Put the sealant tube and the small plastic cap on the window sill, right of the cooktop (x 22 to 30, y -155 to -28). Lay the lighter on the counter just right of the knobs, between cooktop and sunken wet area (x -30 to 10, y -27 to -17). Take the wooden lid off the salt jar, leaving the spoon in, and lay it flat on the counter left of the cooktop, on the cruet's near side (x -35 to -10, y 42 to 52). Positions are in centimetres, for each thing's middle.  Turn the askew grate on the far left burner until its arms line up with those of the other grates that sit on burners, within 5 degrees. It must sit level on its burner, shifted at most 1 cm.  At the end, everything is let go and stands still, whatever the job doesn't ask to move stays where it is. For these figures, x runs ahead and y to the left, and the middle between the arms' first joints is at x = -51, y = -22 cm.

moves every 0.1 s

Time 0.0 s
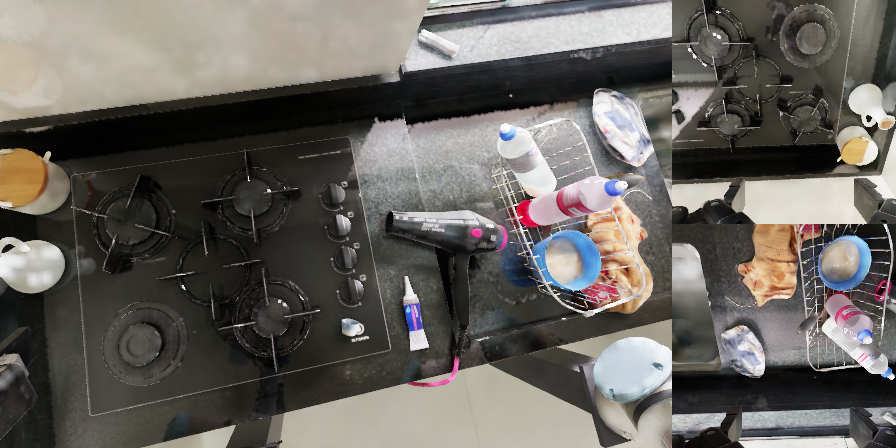C580 R664569282491589545401498483088 L437570239490589545401497484088

R489508495499500500469 L495506504
R479515490497500499469 L489512508
R460529481495500499469 L479524516499501500500
R444541474493500498490 L470534523498501499500
R432550468492500498481 L462544529
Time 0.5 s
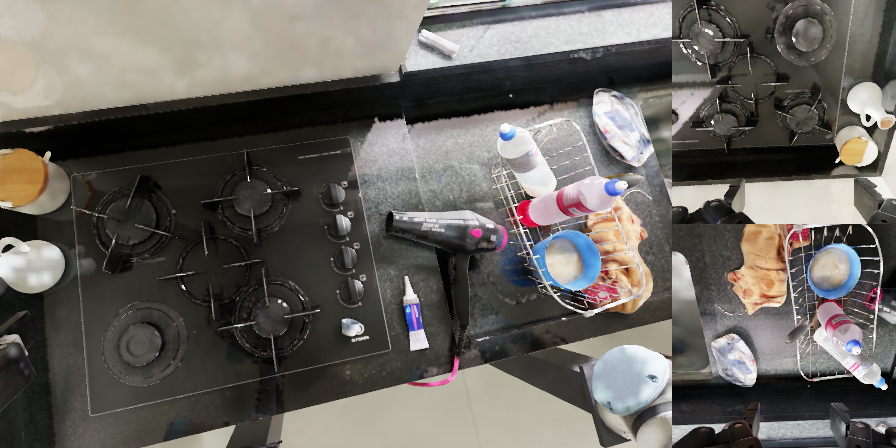C580 R656575278491591542401498483059 L433574242490589545401497484088

R424555464491500498495 L456550533497501499500
R420558462491500498500 L453554535497501499500
R418560461490500498500 L451556536497501499500
R417560460490500497500 L450557537497501499500
R417561460490500497500 L450558537497501499500
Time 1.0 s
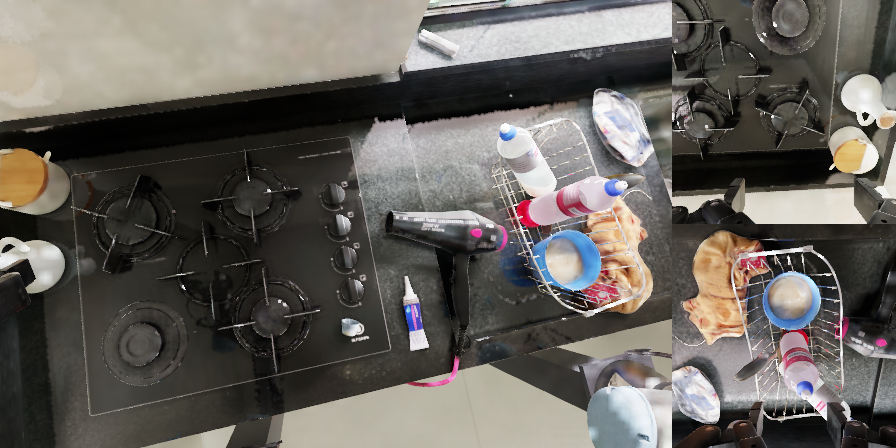C580 R632592268493594532401498483056 L420590253492590542401498485088

R416562460490500497500 L450558537497501499500
R416562460490500497500 L450558537497502499500
R416562459490500497500 L449558537497502499500
R416562459490500497500 L449557538497502499500
R416562459490500498500 L449557538
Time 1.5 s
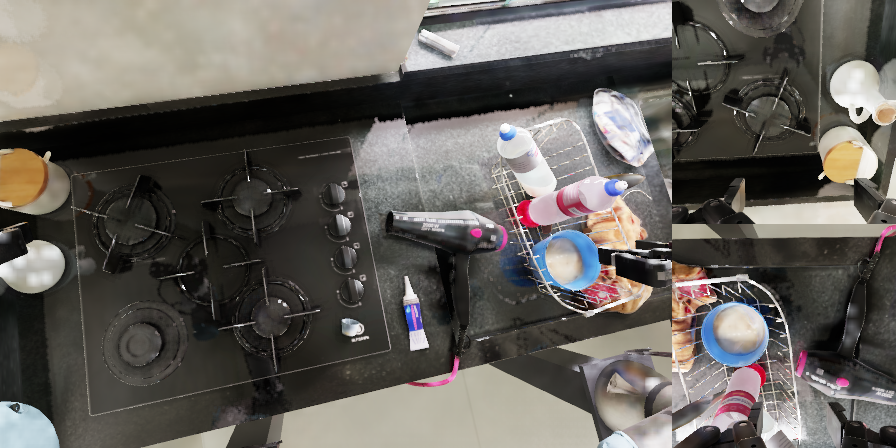C580 R609608258495597523401499483056 L407606263493592539401498487088

R416562459490499498500 L449557538498501500500
R416562459490499498500 L449557538498501500500
R416562458490499497500 L449557538497501500500
R416562458490500497500 L449557538497501499500
R416561459490500497500 L450557538497501499500
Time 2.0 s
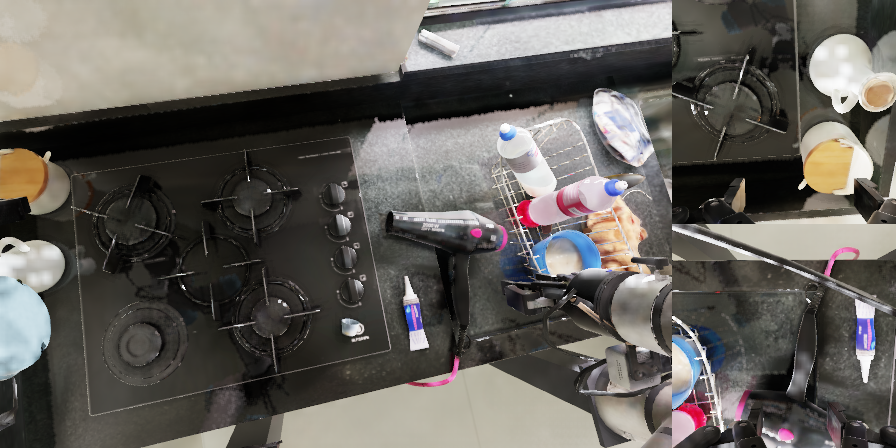C580 R581628245497599511401499483056 L390624276494593536401498488088

R416561460491500497500 L451555537497501499500
R417560460491500498500 L453553536
R427553465492500498500 L460546531
R437546469493500499500 L466539526499501499500
R456532478495500499500 L477527518
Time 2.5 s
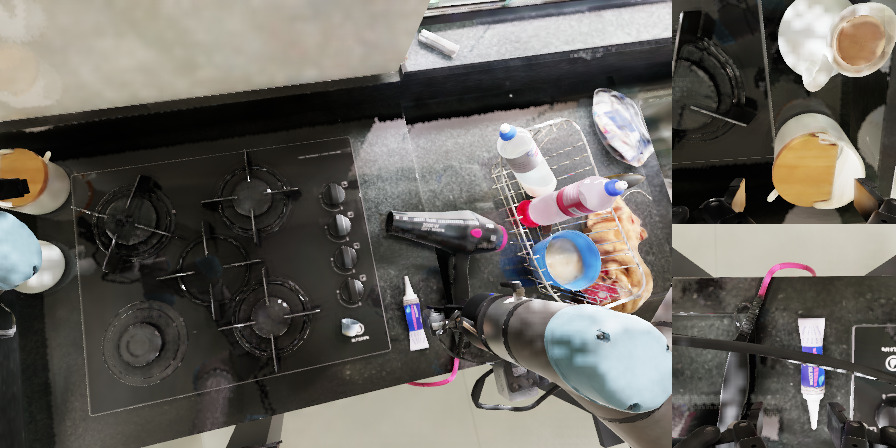C580 R558645235500600502401500483056 L378639286495594534401499489088

R472520486496500499500 L485516511
R484511492 L491509506
R492506496 L495504503
R496503498 L497502502
R498502499
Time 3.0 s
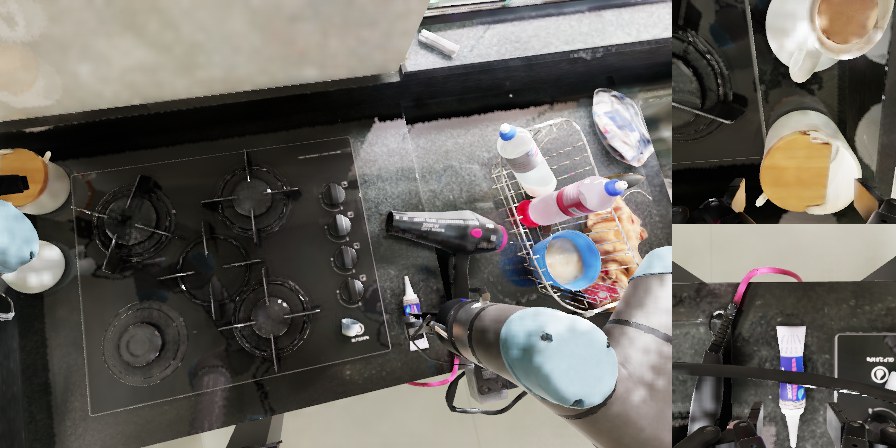C580 R553649232500600500401500483056 L375642288496594534401499490088

hold
hold
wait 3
R501510500501499500500 L501507504
R501521499 L501516509
R501539499501498501500 L500528514499500501500
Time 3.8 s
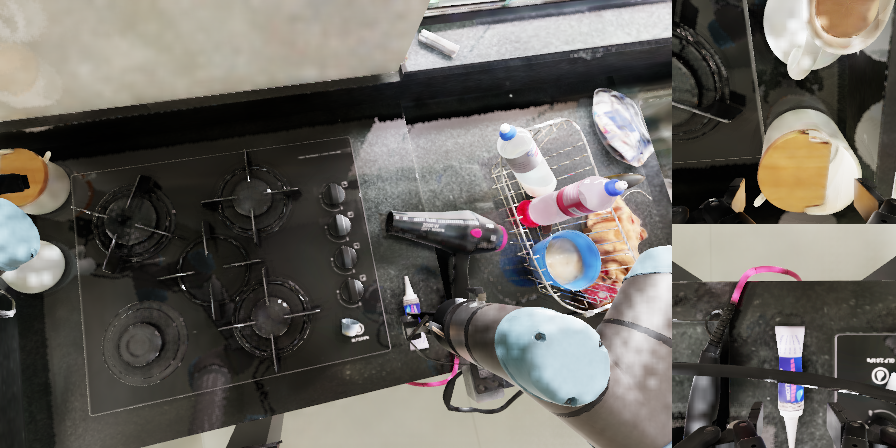C580 R553651232500600500402500483056 L374644289496594534401499490088

R501553498 L500538518
R501553498 L500537517
R501548498 L500534515
R501537498 L500526511
R501527499 L500520508
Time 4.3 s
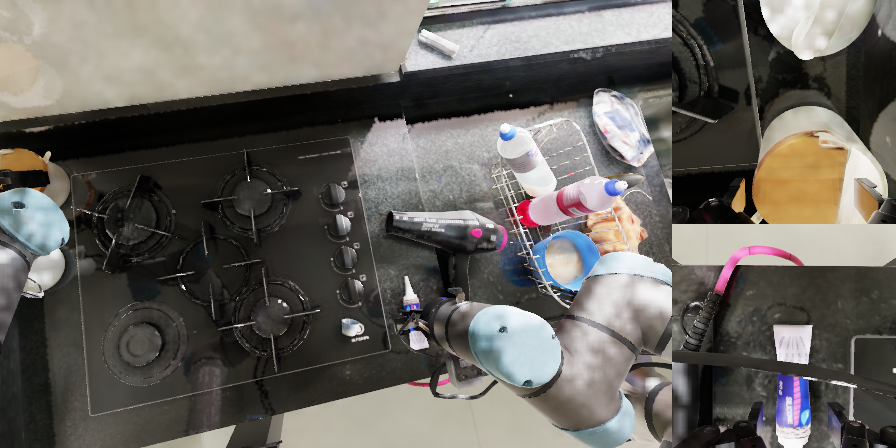C580 R553665232499600500402500481056 L374654293495594534401498490088

R501518499 L500513505
R501511499 L500508503
R501506500 L500504502
R500503500 L501502501
hold
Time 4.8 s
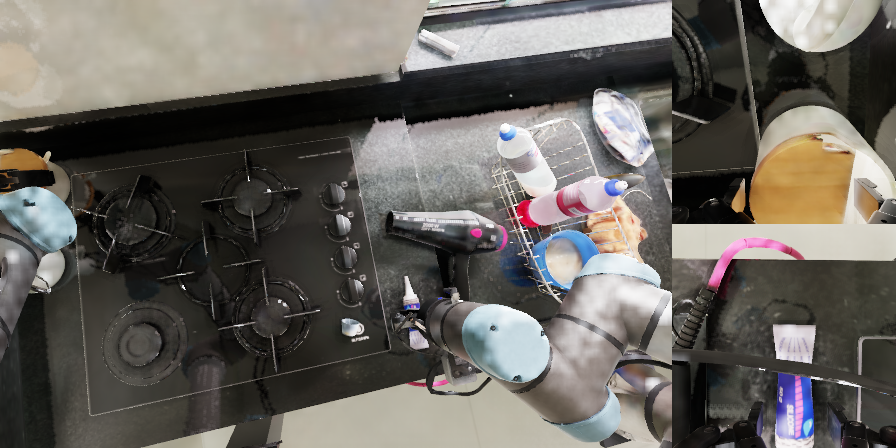C580 R553668231499600500402499481056 L374656294495594533401498490088

hold
hold
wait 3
R500500500500499500460 L500500500500500500460
R500500500500499500460 L500500500500500500460
R500500500500499500460 L500499500500500500460
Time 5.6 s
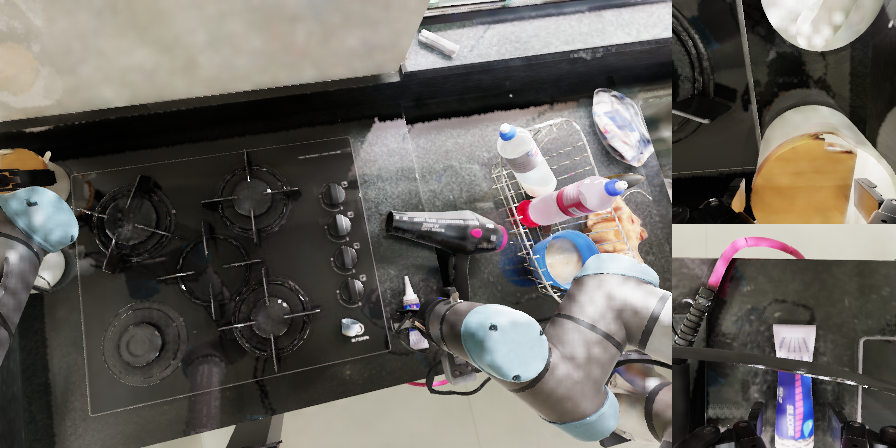C580 R553668231499600500402500481050 L374657295495594533401498490082

hold
R500500500500500500460 L500499500500500500460
R500500500500500500469 L500500500500500500460
R500500500500500500469 L499500500500500500460
R500500500500500500469
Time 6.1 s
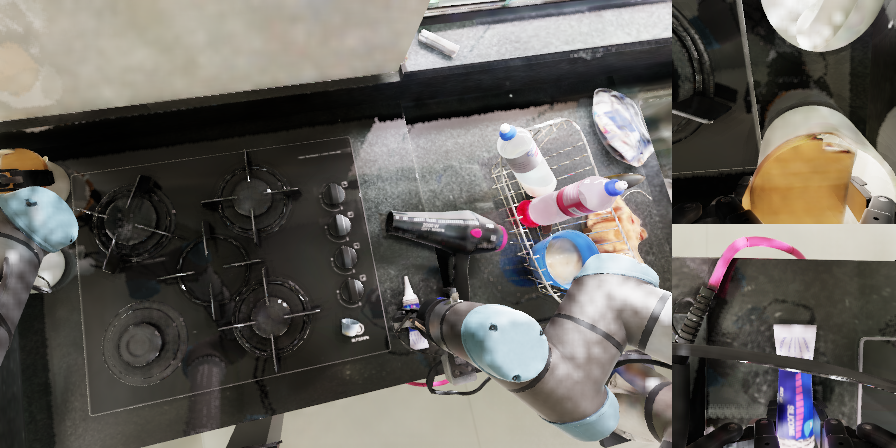C580 R553668231499600500402500480031 L374657295495594533401498490077

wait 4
R501486501 L500490500
R502471503 L500480500
R510458520500494499490 L505468496
R517448537501488499490 L510458494500499500490
R527445557502480499490 L525459484500496500490
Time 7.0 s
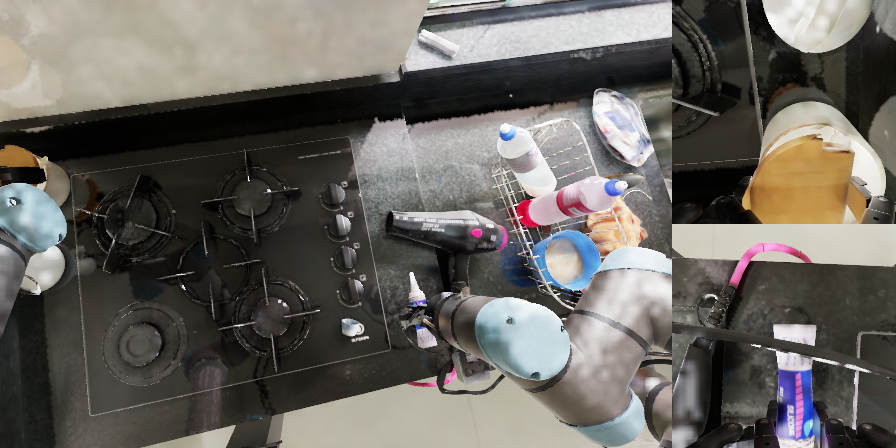C580 R555660235500600500403500476031 L375650294495594533401498490077

R534443572502475499490 L538462477500493500490
R539443582502472499490 L552467467500490500490
R542443588502470499490 L561471461500488500490
R544444591502469499490 L567473456500487500490
R545444593502468499490 L569474454500486500490
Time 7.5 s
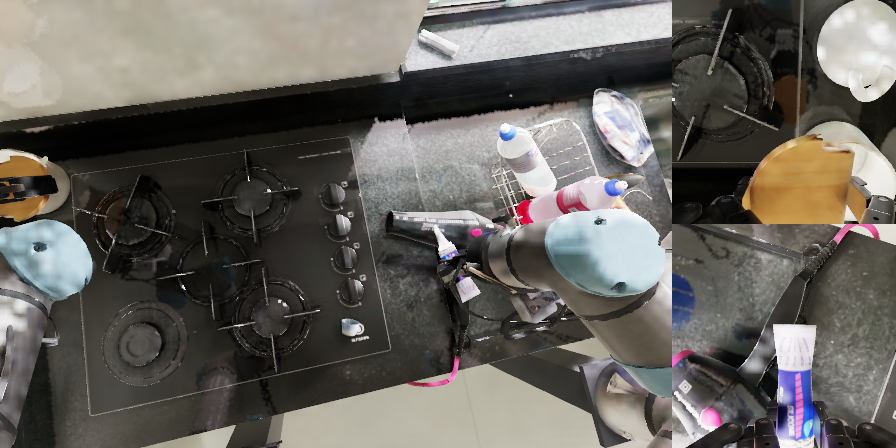C580 R566644259501600502414502450031 L390640284491594533402498480077

R546447595503468499490 L568478449500485500490
R547450596503467499490 L566481444500484500490
R548455598503467499490 L554490436500483500490
R549460599503467499490 L544498430500482500490
R550468601502467498490 L524511425500481500490
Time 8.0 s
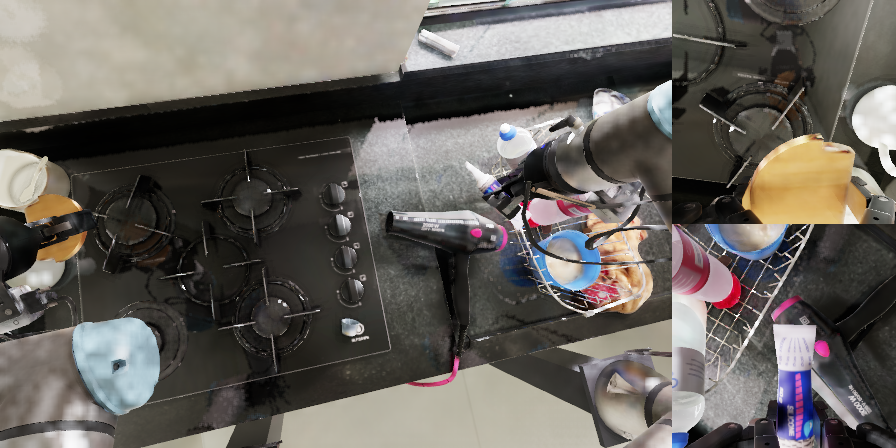C580 R579631284501600505433504426031 L406635269487594531406498465077

R551474602502467498490 L508521423500481500490
R551481603502467498490 L490531425500482500490
R552488604502466498490 L477537428500483500490
R552495605502467498490 L466541431500484500490
R552501605502467499490 L461544433500485500490
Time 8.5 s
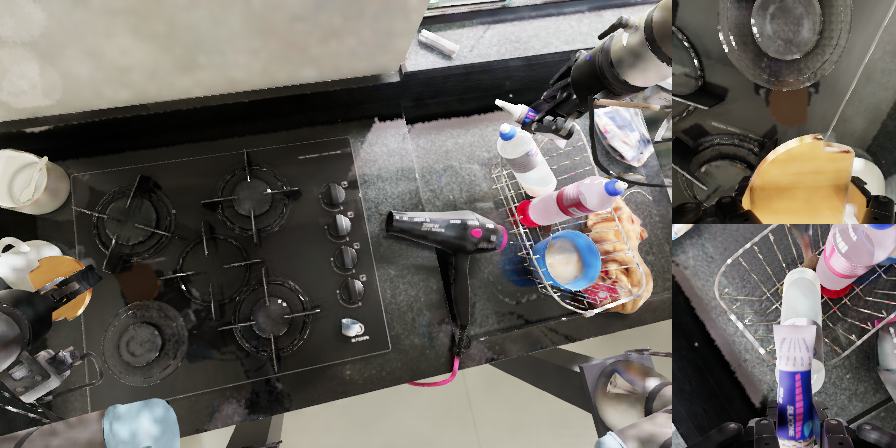C580 R595624318500600507466507406031 L404643245481594528415498447077

R552507605502467499490 L458545435500485501490
R551511605502468499490 L457546436500486500490
R551513604502468499490 L458545439500487500490
R551515604502468499490 L460543442500487500490
R546517593502471499490 L467542456500490500490
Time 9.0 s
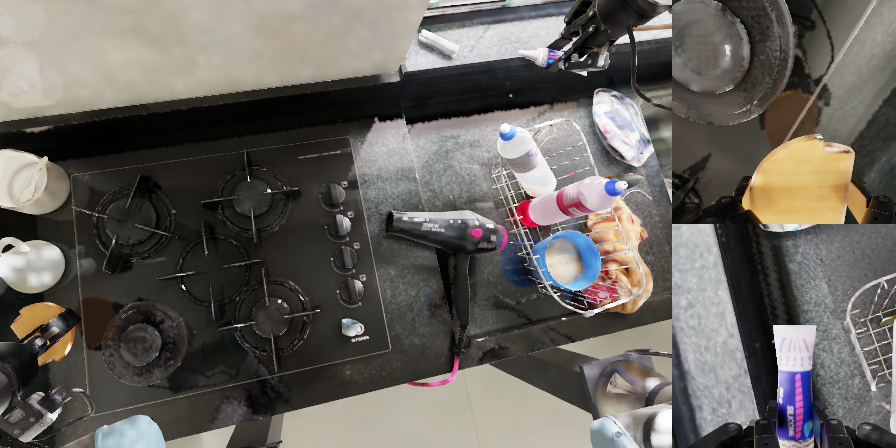C580 R611627349499600509499509400031 L391657227477594525424498435077

R541518583502474499490 L472542469500492500490
R530526561502481499490 L480538482500495500490
R520533542501488499490 L486534492
R511531526501493499490 L491527497
R505527515500497500490 L494521500
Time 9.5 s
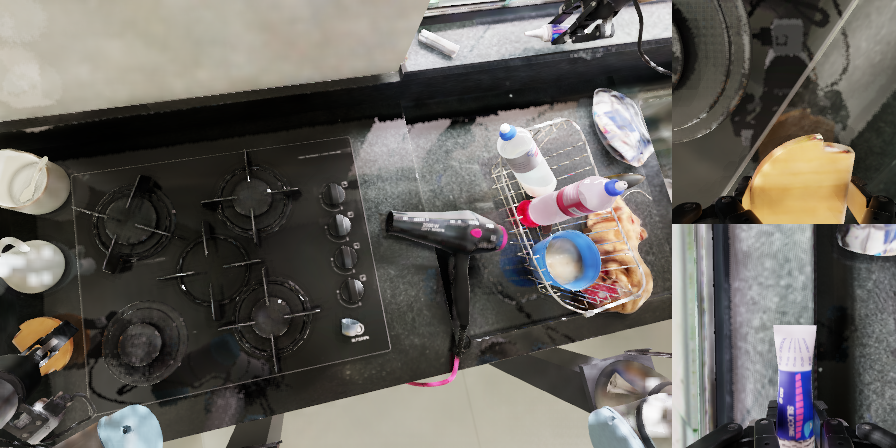C580 R619635366498599510517510402031 L385667222475594523427498431077

R503519508 L497514501
R502511505 L499509500
R501506503 L500505500
R501503502 L500502500
R500502501
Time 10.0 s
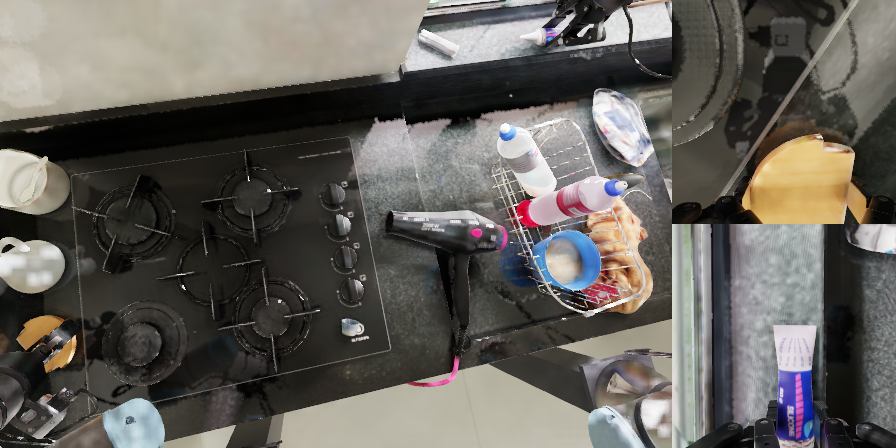C580 R620639368498600510518510402031 L384670222475594523427498431077

hold
hold
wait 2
R500499500501500500516 L500500500500500500514
R500498500500500500516 L501499499500500500507
R499486498500500500516 L505486498500500500507
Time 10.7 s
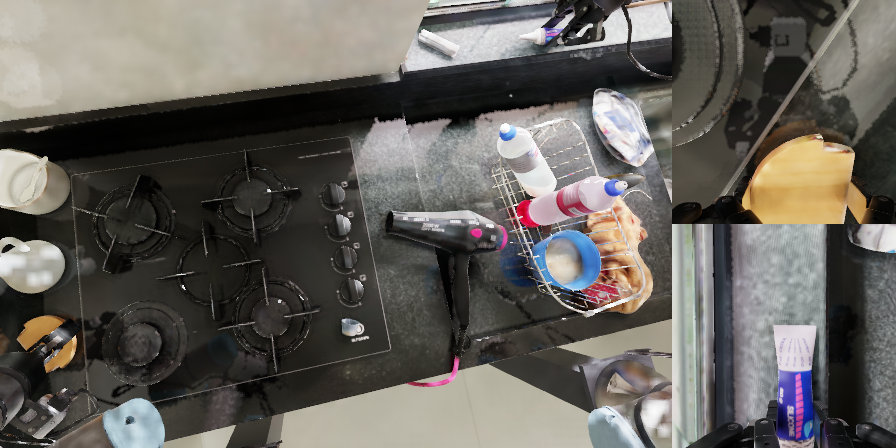C580 R620639368498599510518510402033 L384670222475594523427498431077

R498474496500500500516 L509473496500500500507
R484467494500505502512 L516464506500511500507
R469464493499510505500 L523459516500522500500
R443471490499519509500 L530459531500535500500
R422477488498526513500 L535460545501545499500
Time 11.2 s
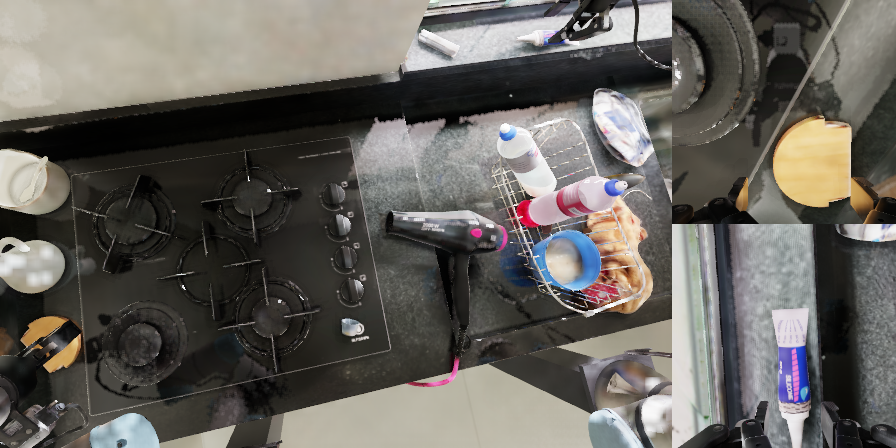C580 R613632367495599510510510401047 L389660225479594526418498443084

R406483487497531515500 L539462554501551499500
R396487486497534517500 L541463559501555499500
R392490486496535518500 L542464561501556499500
R391492485496535518500 L542464561501557499500
R403493487496531516500 L537468554501550499500
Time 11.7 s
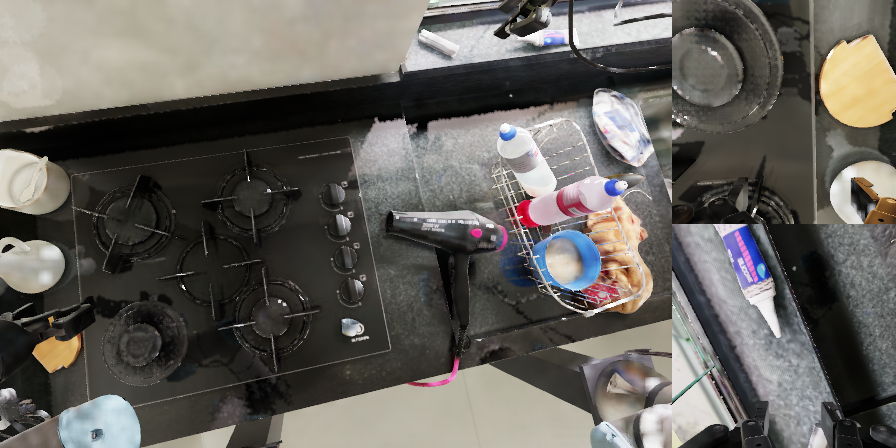C580 R586628364483598511478507403047 L400651240496594533401499489084

R416494488497527514500 L533472547501543499500
R442496492498518510500 L523481533501530500500
R463498494498512506500 L515487521500519500500
R479499497499506503500 L509493512500511500500
R489499498499503502500 L505496506500505500500
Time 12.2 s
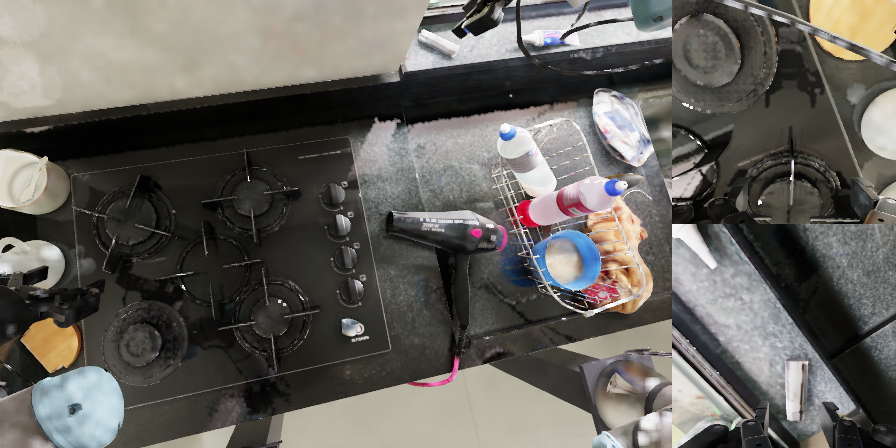C580 R567626361474596514457501410047 L408644251508594533403500524084

R494500499 L502498503
R497500499 L501499502
hold
hold
hold
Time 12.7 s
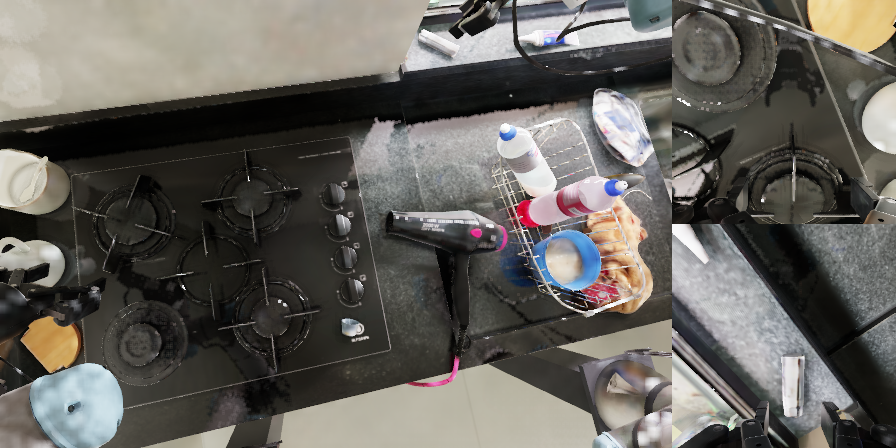C580 R565626361473595513455500410047 L408644252509594533404500527084

hold
hold
R500509500500498499500 L501514504500500500460
R499518500 L502527509500500500460
R496531501500497499500 L504540514500500500460
R493542501500497500500 L505549516
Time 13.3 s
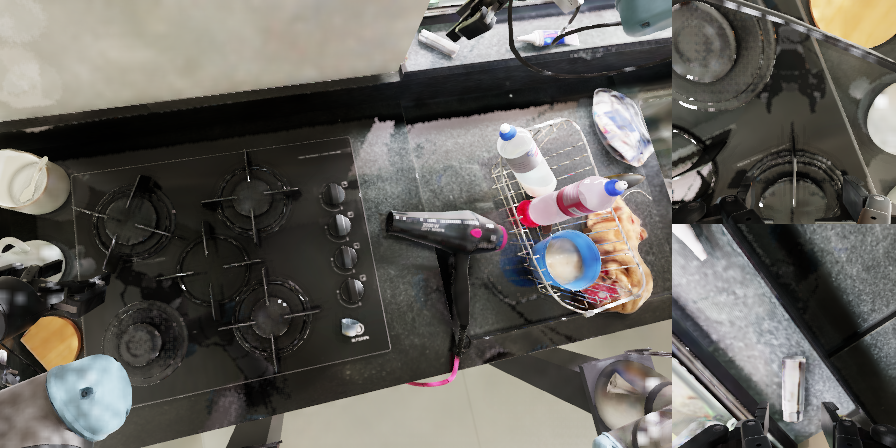C580 R565629361473596513457500410047 L409647253509594533404500527074

R493540502 L506548516500499500460
R493536502 L507544514500498500462
R494527502 L511532509500493500476
R495521501 L515521504500488500476
R497513501 L517512501500484500482
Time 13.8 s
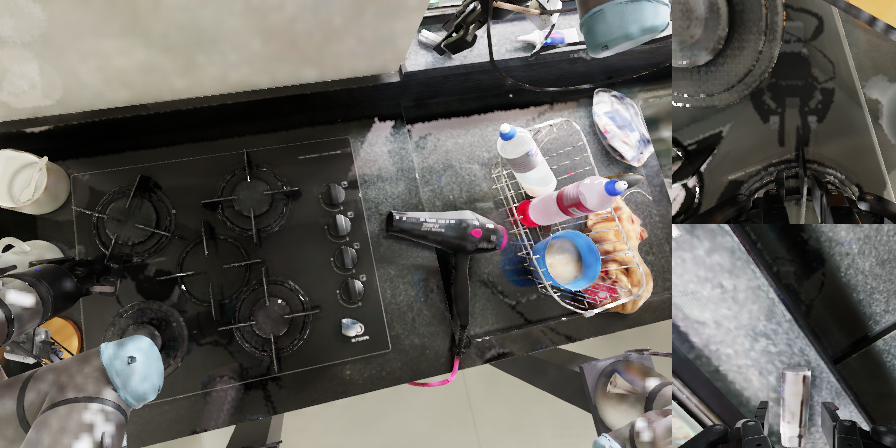C580 R563639362473595513458500409047 L411660257508594533402500522022

R498508500 L519506499500480500495
R499505500 L520503499500476500500
R499503500 L520500500500473501500
R500502500 L519500501500472501500
L518499502500472501500
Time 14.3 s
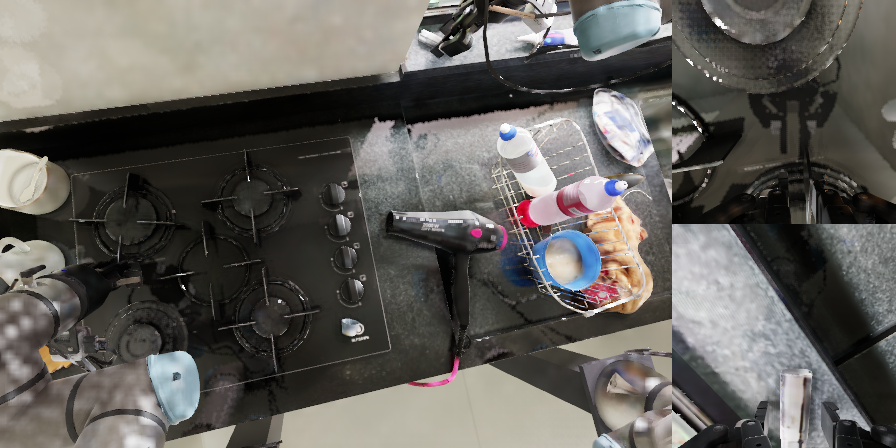C580 R563641362473595513459500409047 L417662257499594534400500497020

L513499502500479500500
L509499501501486500500
L505499501501492500500
L502499500501496500500
hold
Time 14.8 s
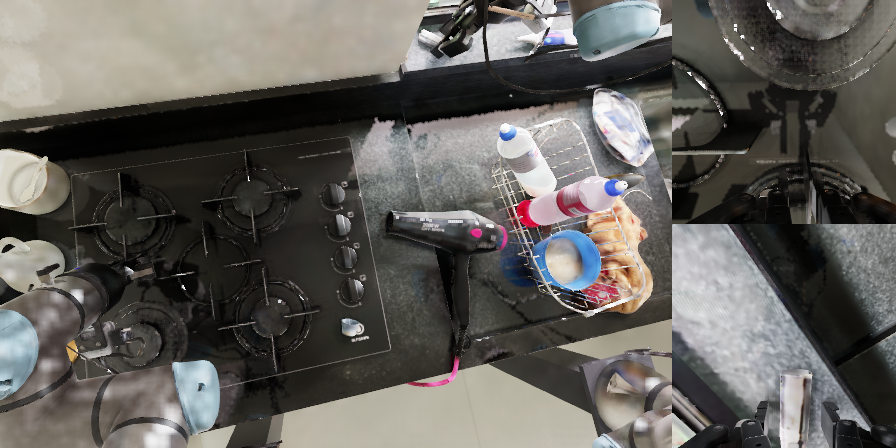C580 R563641362473595512459500409047 L420661258494594534401500483020

hold
hold
hold
hold
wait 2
R500500500500500500460 L501492497499500500534
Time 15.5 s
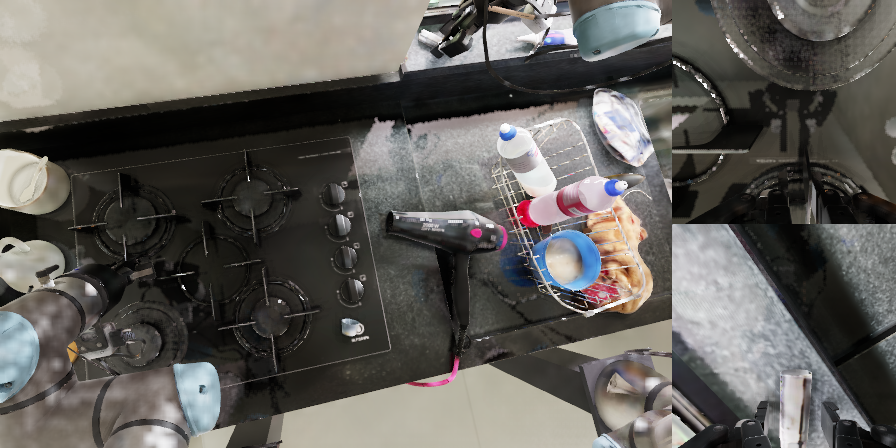C580 R563641362473595512459500409047 L420661258494594534402500482020

R500500500500500500460 L501484494499500500534
R500500500500500500460 L502469488499500500534
L503456484500500500534
R500500500500500500466 L503444477500500500523
R500500500500500500476 L503436473500500500507
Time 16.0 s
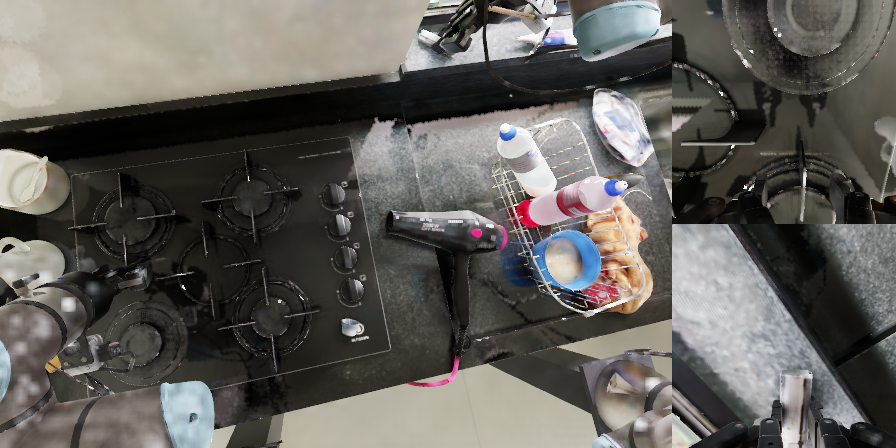C580 R563641362473595512459500409024 L421653255494594533402500482054

R500500500500500500476 L503431469
R500500500500500500476 L502428466
L501430466
L501432466
R503489497 L501442471
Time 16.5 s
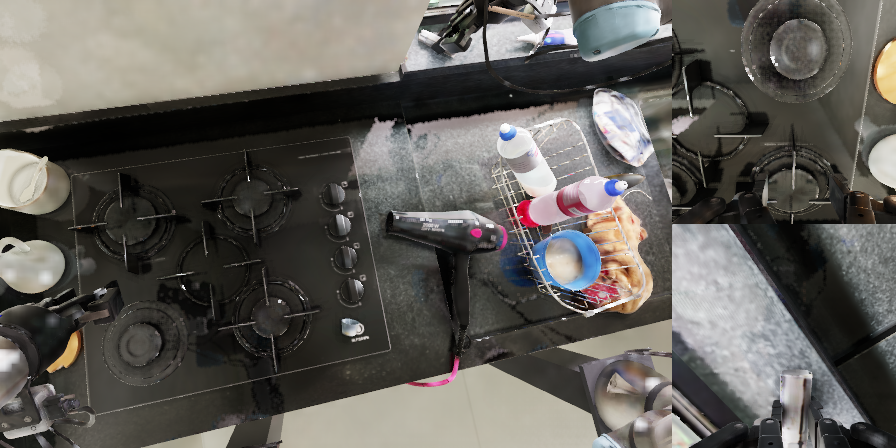C580 R563641362473595512459500409024 L421631245494594533402500482054

R506478494 L501451476
R506476481 L501466483
R505475469 L501479489
R500488447 L500488494
R495501430 L500494497
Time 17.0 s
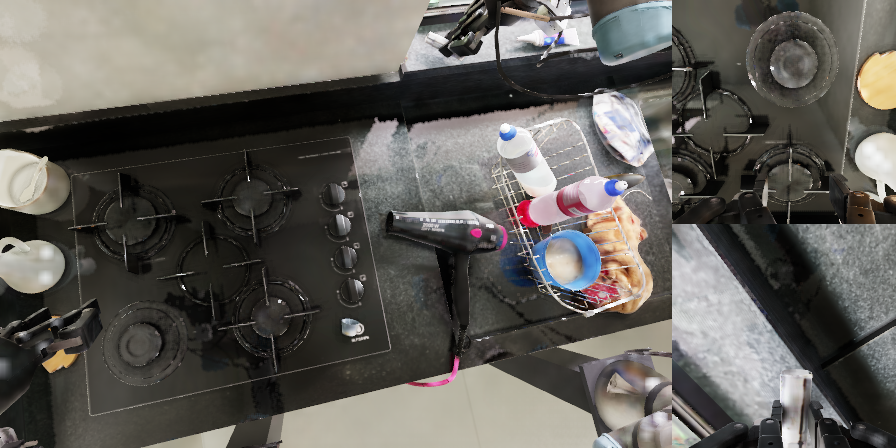C580 R564636355473596512458500409024 L421621240494594533402500482054

R485514417 L500497499
R478524411
R467534412
R459541416
R451547421
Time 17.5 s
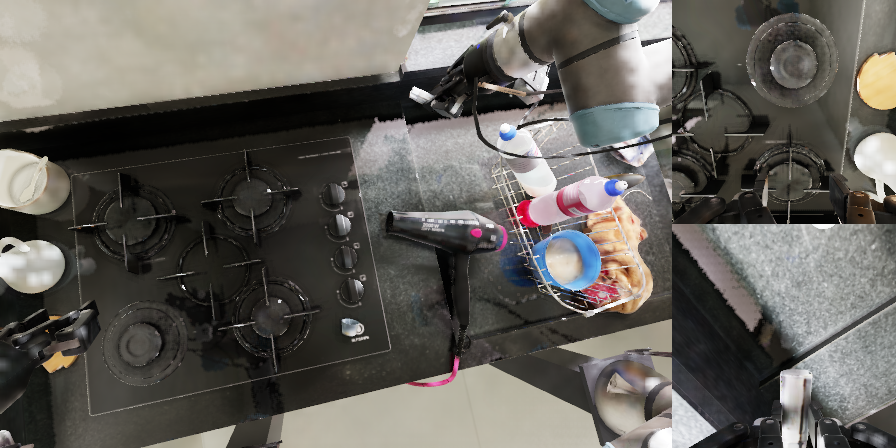C580 R556645330473596512458500409024 L421620239494594533402500482054

R447550426
R450550436
R455550445
R468549461
R480546475
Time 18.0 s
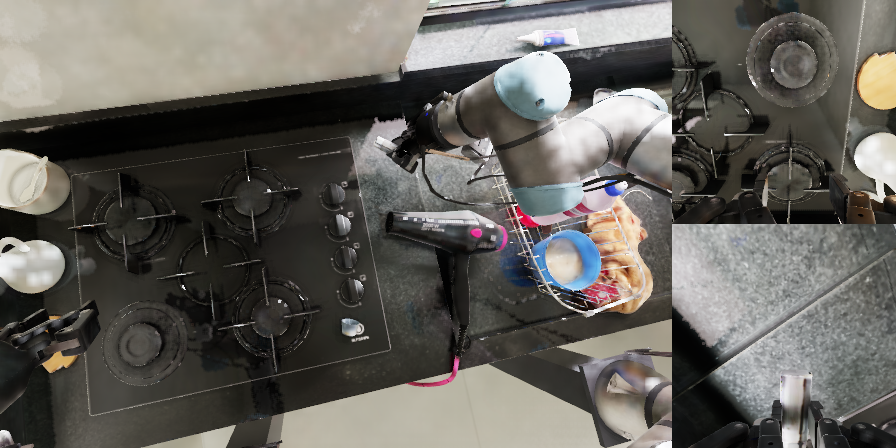C580 R542659312473595512458500409024 L421620239494594533402500482054

R489538486
R494530493
R497520496
R499512498
R499506499
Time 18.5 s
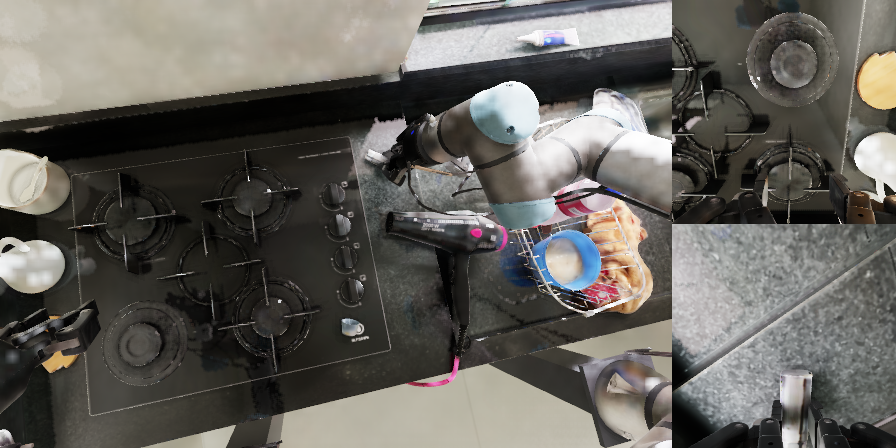C580 R540667310473595512458500409024 L421620239494594533402500482054

R500503499
hold
hold
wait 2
R500500500500500499531
R500499500500500499531
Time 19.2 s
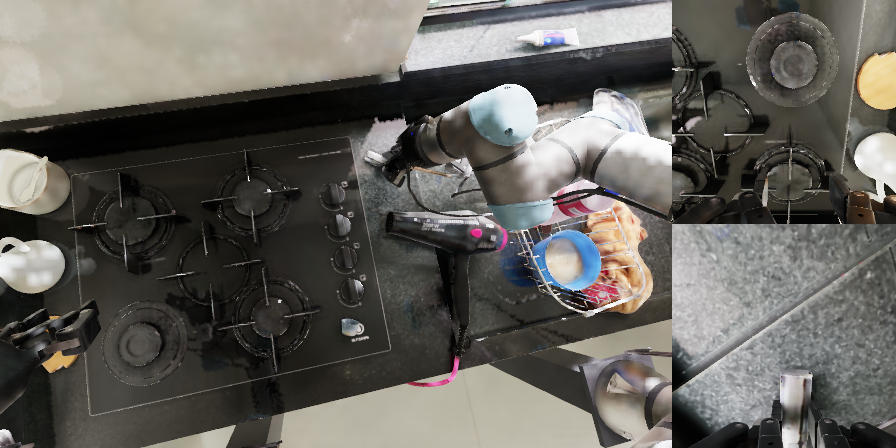C580 R540668310473596513458500409024 L421621239494594533402500482054

R503487497500500500531
R506474495500500500531
R503462479501507500523
R500453464501515501509
R492453443502525501500
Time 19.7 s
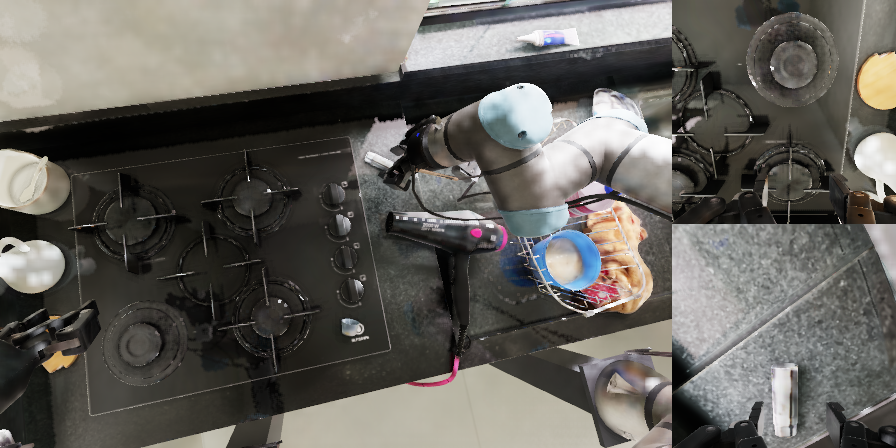C580 R541661305474596514454501411055 L421621239494594533402500482054

R486454426502533501500
R481462413503539502500
R478469404503542502500
R476479399503544502500
R475486396503544502500
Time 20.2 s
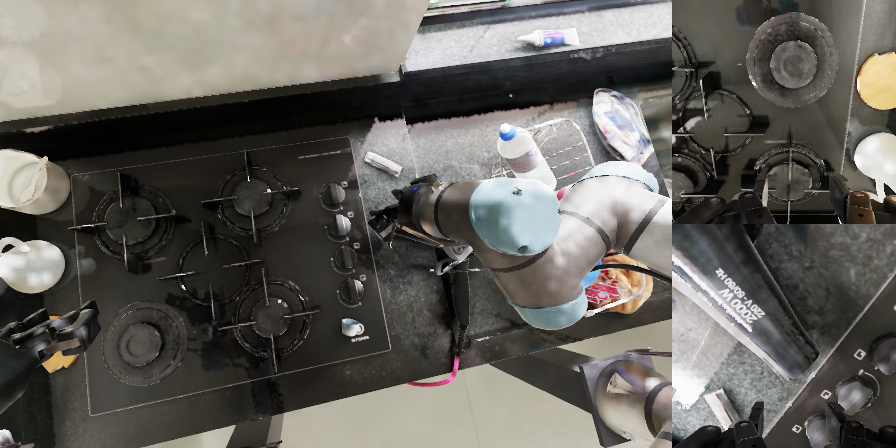C580 R534651280482595525423502436055 L421621239494594533402500482054

R475491395504544502500
R475494394504544502500
R475496393504544502500
R475497393504544502500
R475496394504544502500
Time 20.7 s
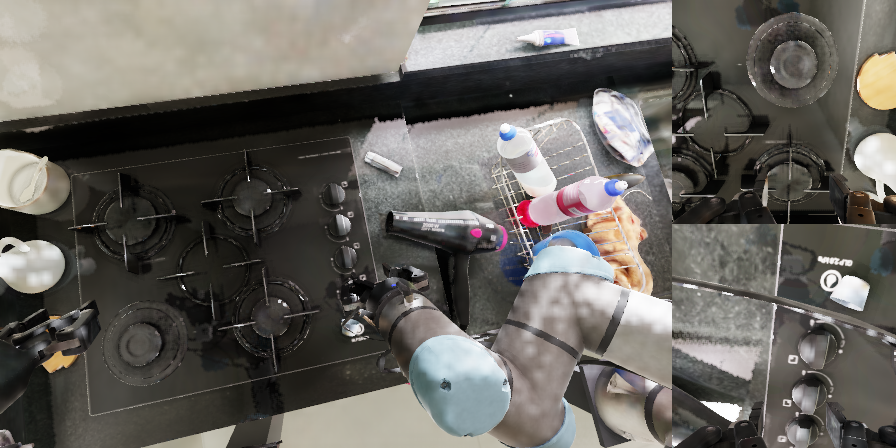C580 R526649248494594534403502477055 L421621239494594533402500482054

R475498395503543502500
R479499408503538502500
R482499421503532502500
R488499445502522501500
R492499466501514501500
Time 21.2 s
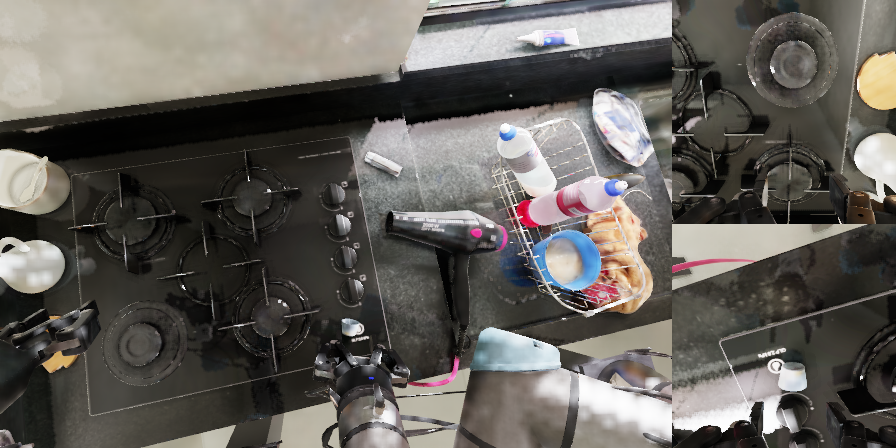C580 R520649222506593536401501513055 L421621239494594533402500482054

R495499481501508500500
R497499491500504500500
R499499496
hold
hold
